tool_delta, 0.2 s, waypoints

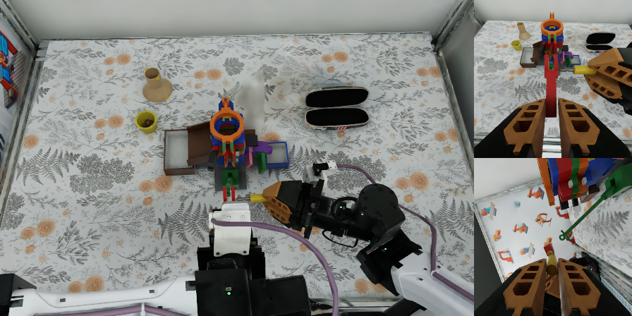R 51 645 217, -95 8 31, -1 96 -27, 14. L -17 641 154, -4 65 76, 100 0 5, 13. Camera 845, -1 91 42, 100 1 0

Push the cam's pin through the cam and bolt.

R500498501501500499488 L500500500500500500487
